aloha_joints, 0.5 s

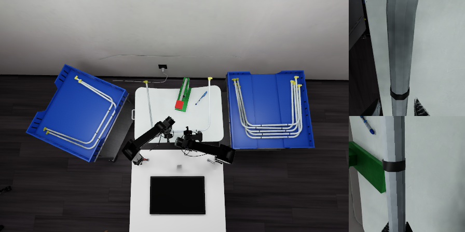R joints 71 88 46 -33 41 153, 204 -71 143, 66 -4 -75, -75 -3 -66, 13. L joints -46 89 61 -47 8 -139, 201 53 145, -3 -25 -97, 100 3 -4, 33. Camera 6 3 1712, 20 1 -98, -3 -100 -2
[-0.808, 1.560, 1.058, -0.819, 0.145, -2.420, 0.38, 1.241, 1.532, 0.811, -0.578, 0.713, 2.678, 0.14]

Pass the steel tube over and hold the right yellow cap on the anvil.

[-0.812, 1.584, 1.048, -0.779, 0.147, -2.423, 0.00, 1.242, 1.532, 0.810, -0.579, 0.712, 2.676, 0.00]
